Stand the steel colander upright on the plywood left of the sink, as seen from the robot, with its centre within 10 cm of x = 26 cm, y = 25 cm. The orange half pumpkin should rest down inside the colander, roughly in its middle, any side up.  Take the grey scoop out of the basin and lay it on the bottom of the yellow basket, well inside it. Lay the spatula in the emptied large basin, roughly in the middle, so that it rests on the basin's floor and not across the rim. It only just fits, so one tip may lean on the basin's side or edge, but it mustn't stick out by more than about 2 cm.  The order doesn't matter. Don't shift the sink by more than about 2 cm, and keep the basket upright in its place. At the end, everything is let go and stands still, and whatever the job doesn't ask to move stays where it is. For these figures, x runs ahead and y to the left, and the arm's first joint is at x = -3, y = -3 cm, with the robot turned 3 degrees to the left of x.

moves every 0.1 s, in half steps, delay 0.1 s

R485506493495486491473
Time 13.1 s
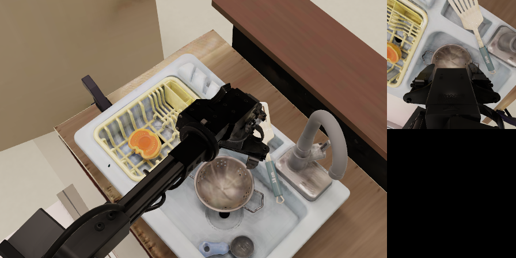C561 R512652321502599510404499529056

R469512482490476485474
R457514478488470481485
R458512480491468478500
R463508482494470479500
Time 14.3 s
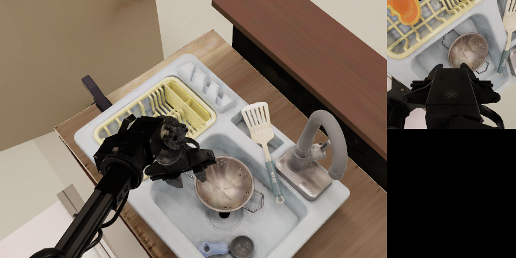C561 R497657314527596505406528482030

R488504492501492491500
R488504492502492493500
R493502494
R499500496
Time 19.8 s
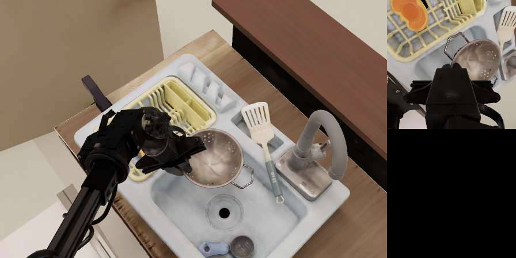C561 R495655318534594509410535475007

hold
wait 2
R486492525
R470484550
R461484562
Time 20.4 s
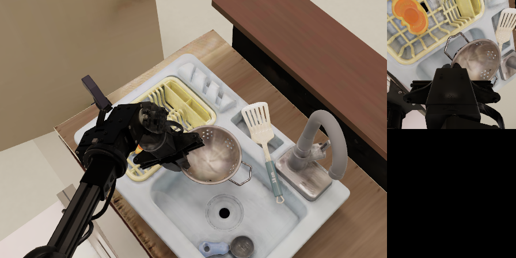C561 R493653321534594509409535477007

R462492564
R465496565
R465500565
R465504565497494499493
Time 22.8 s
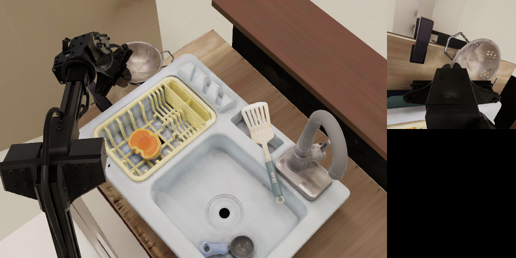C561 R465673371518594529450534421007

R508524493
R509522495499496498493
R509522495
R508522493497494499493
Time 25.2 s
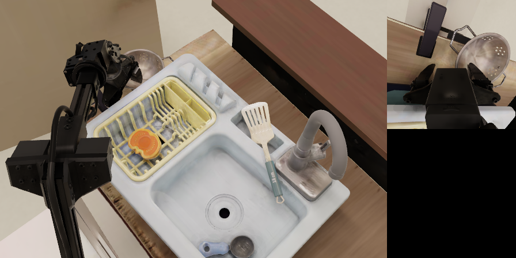C561 R467675367512598517451521415054

R514410482478506521500
R517434459481504518500
R521450447486502514500
R518460446490504512500
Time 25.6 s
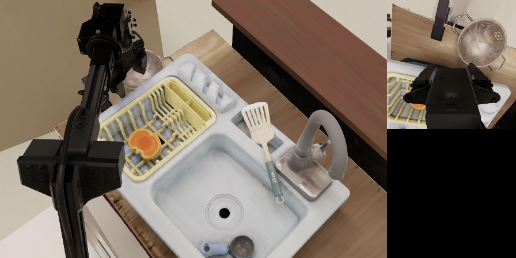C561 R470662362498600500446499416054

R517474442496502506500
R516482434
R511482451
R510484464
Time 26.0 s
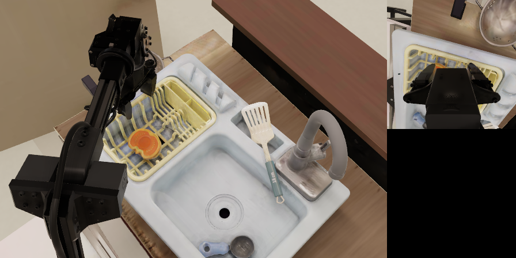C561 R474659348494600492445490417054

R509490467
R510496464
R508496469
R506494476
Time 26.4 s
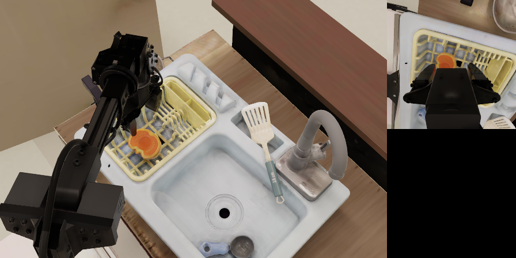C561 R477660340494600493445490417054

R502498484
R502500489
R501500491
R500498496
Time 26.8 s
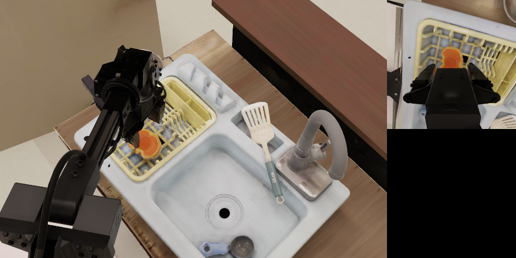C561 R478661336494600493445490417054

R499500498
R498504501
R498504501
R497500503
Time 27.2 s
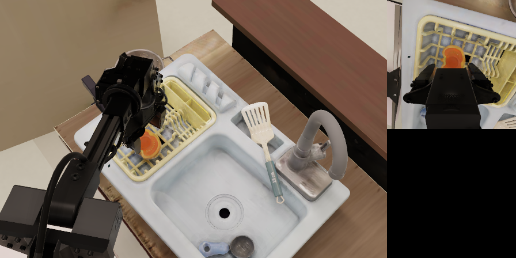C561 R478663335494600493445491417054

R498494505
R498492505
R498492505
R498492505
R498492507
R498494505
R498496505
R499496503
hold
R499496503
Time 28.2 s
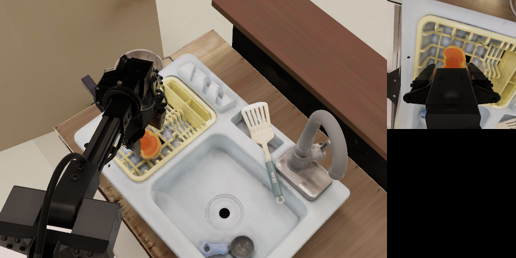C561 R478663335494600494445491417055

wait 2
R497516499
R496528500
R492530497
R493528494
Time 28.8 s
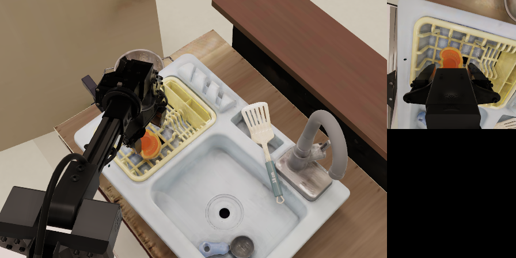C561 R478665336494600497445495417055

R496526495
R494524496
R494522496
R493522494
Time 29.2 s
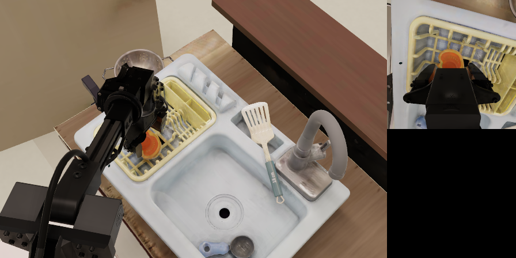C561 R478668336494600497445495417055

R492522497
R494518496
R496512495
R496508495
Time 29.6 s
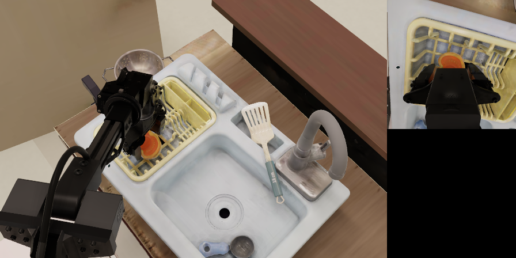C561 R477670336494600497445494416055

R496508495
R498508494
R499508496
R497506497
R497504499
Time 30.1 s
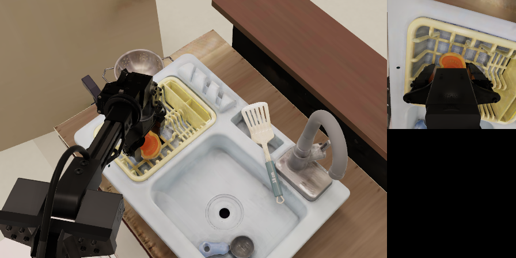C561 R477671336494600496445493417055

hold
hold
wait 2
R500500500500500500460
R500500500500500500460
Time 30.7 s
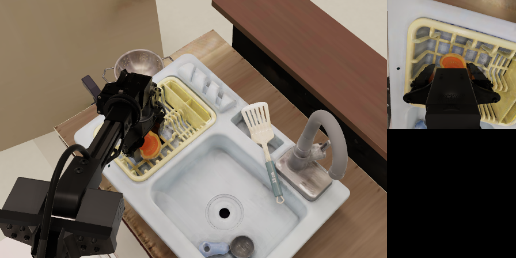C561 R477671336494600496446493416046

R499500498498500501460
R499500498498500501460
R500498500500500500460
hold
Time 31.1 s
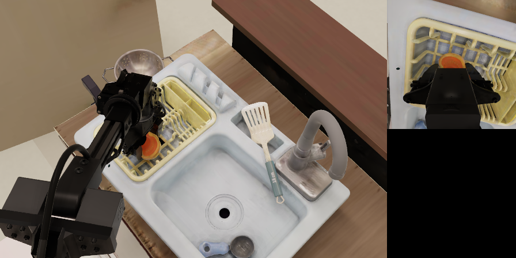C561 R477671336494600496446493416045

R499466509501516502490
R499434515502532506490
R499424537507538506490
R498418556511538502490
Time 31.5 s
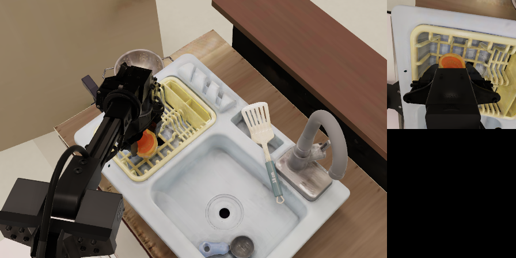C561 R476667337491599495434490425045

R496438562509532501490
R497458559507526502490
R494480558505526502490
R494486556505524502490
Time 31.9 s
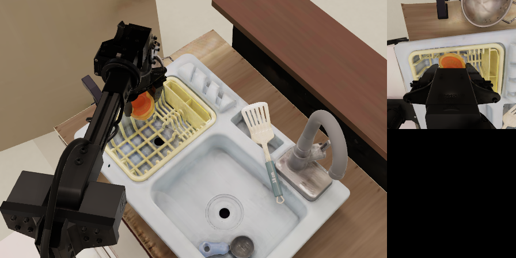C561 R475655348489599504418493443045

R495490538503514501490
R496492529503512501490
R496492529503512501490
R499494520503508501490
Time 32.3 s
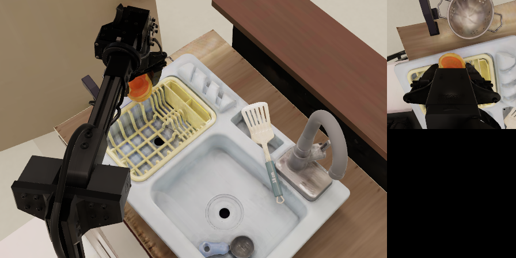C561 R474654356489599507412494454045

R498496518503508501490
R497494520502508499490
R498494518502506499490
R499496515502506499490
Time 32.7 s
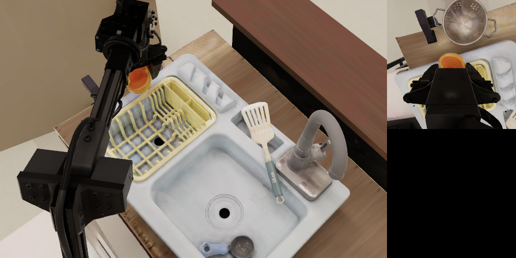C561 R474654360489599509409493459045

R499496515500506500490
R501494513502506499490
R501496513502506499490
R500494517502506499490
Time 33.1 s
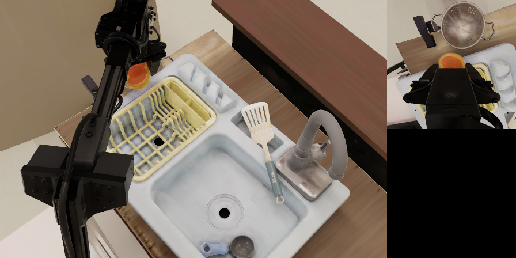C561 R474655362489599509408493463045

R501494513
R500494504
R503494501
R503494501
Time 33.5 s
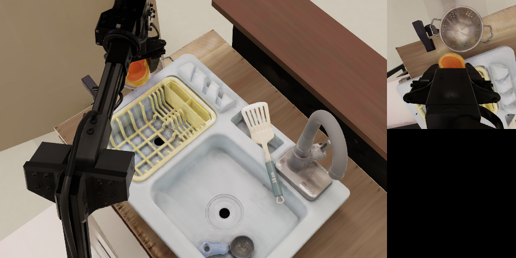C561 R473655364489599510407493464045

R501494502
R501492502
R503496501
R503496501
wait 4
R496502529506504500490
R493500560511508500490
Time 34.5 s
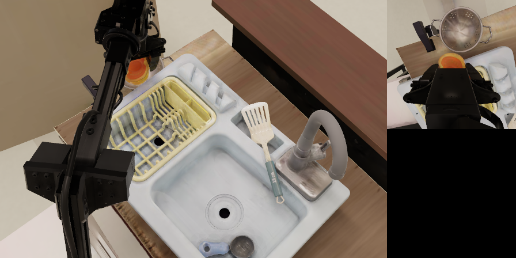C561 R473653366489599512406494466045

R492504559509506501490
R490528547511506500490
R493542543515508499490
R496558534506508500490
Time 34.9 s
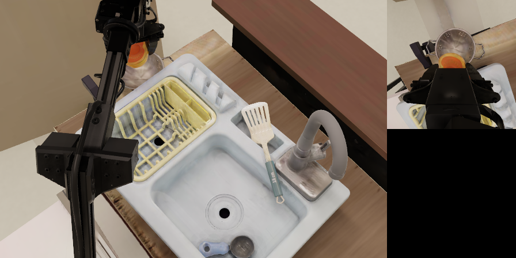C561 R472655375490598519405496470045

R495570521496508501490
R497550514
R499542509498504501490
R498538507498504501490
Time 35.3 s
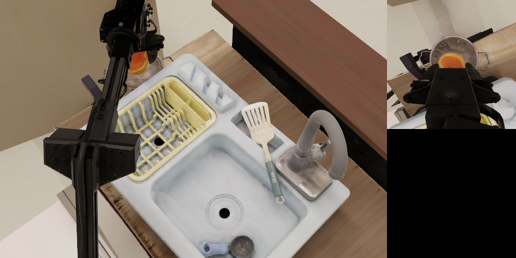C561 R471667378490598518403494475045

R500538504496504501490
R500534504
R500528504498502501490
R501524502
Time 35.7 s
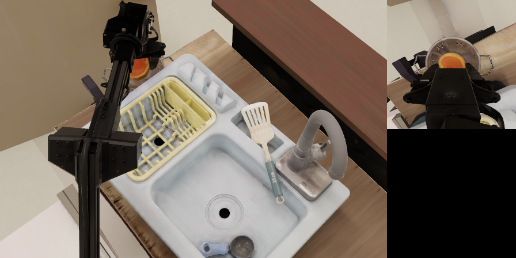C561 R471673379490598516403493477045

R501520502498502501490
R501518504
R499518503
R499518503500502500490
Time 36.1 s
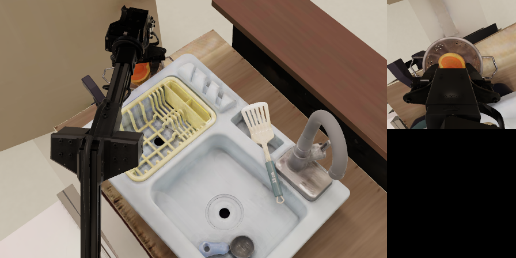C561 R471676379490599514403493478045

R501512504
R499510503
R501506502
hold
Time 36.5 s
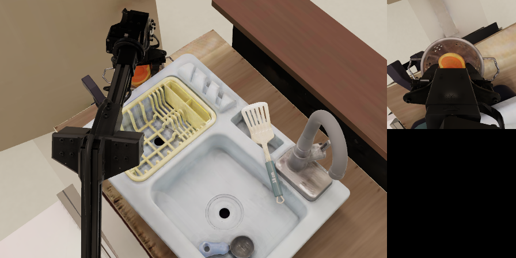C561 R471678379490599513402493479045

R499504503
hold
hold
hold
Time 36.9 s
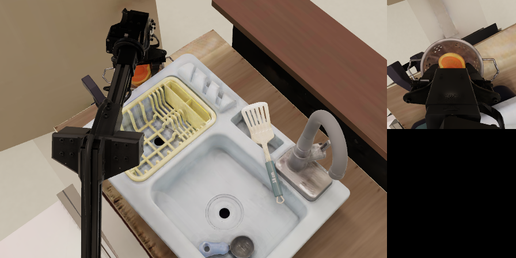C561 R471678380490598514402493479044

hold
R500502500498500501514
R500500500498500501509
R500500500500500500507
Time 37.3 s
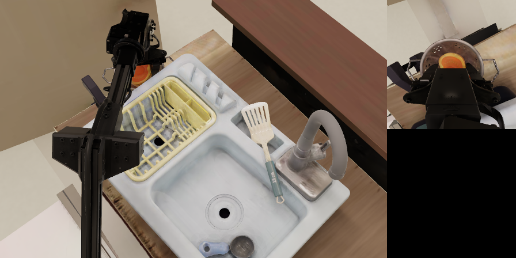C561 R471679380490599514402493479052

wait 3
R504484500502500499500
R506470504506500498500
R518438502512500498500
R529406497516502498500
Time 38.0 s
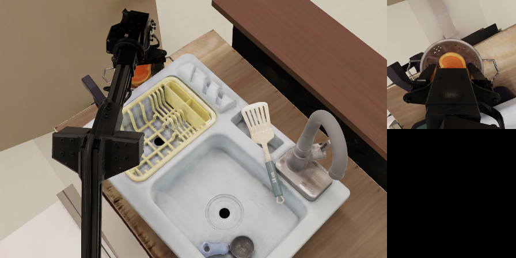C561 R471675380490598517402494479052

R536408478504510499500
R540432455485518501500
R543456445485528499500
R542464441490534495500
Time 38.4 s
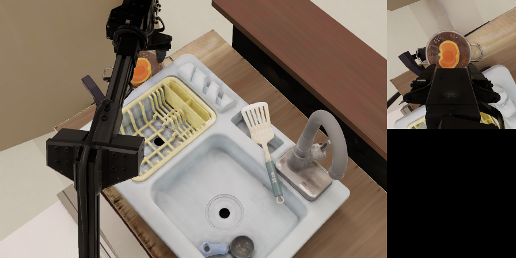C561 R476661376491598516401493487052

R539468434492536497500
R536480431490536497500
R539484427492534497500
R537488428493534498500
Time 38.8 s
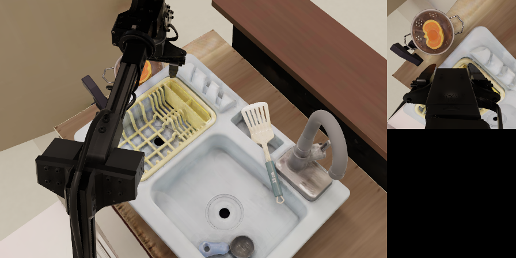C561 R482656363496599510401495513052

R536490426493536498500
R538492430494536496500
R535494429492534497500
R535496429493534498500
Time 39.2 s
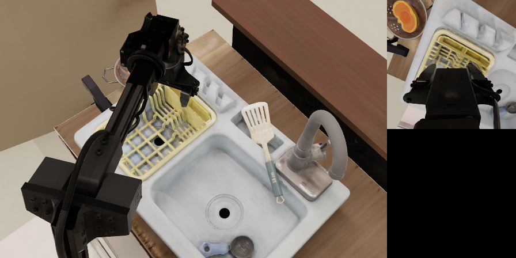C561 R489655349499600504407497537052

R535498429494534500500
R536498426494536500500
R534498427494536500500
R532500428494534500500
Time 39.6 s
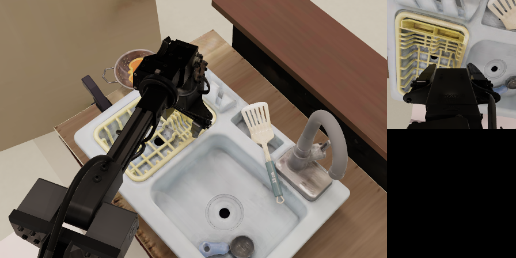C561 R495655336498600499419499559052

R532500428494534500500
R532502426494536500500
R532504426494536500500
R532504426493536503500
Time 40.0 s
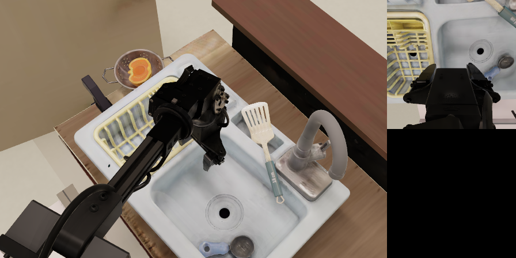C561 R501655321496600495439502579052

R529506425493536503500
R528510423493538505500
R525514424493538505500
R522518428493536505500
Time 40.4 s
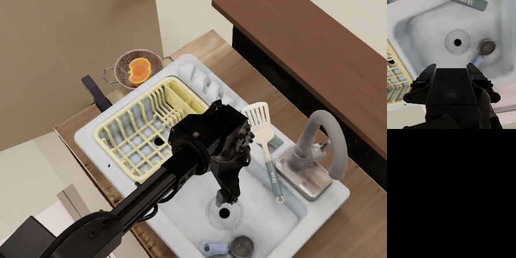C561 R507657309493599492457504590052

R514512452497524503500
R511514462499520503500
R509518462499520503500
R506516466497518503500
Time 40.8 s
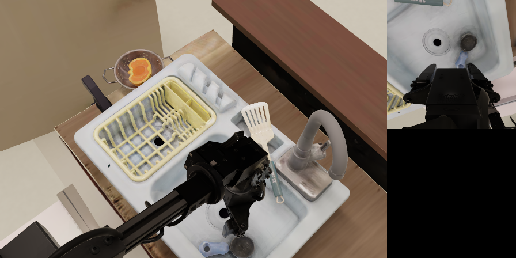C561 R510660300488599490473507596052

R505516474499514503500
R503518480498512501500
R501514485498510501500
R498514490
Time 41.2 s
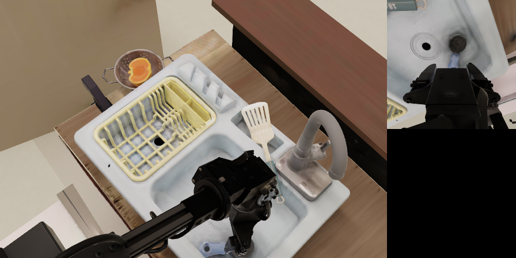C561 R511663295487599490482508598052

R498516490501504502500
R496518489
R497518493499504503500
R495518493
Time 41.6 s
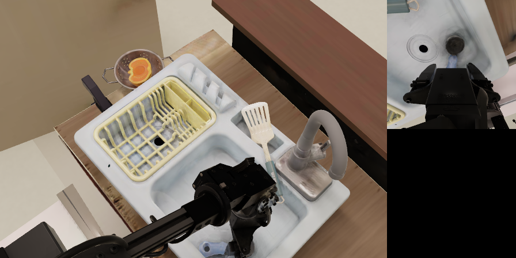C561 R511664294487599490483508598052

R496518495
R496514495
R496508495
R499506496
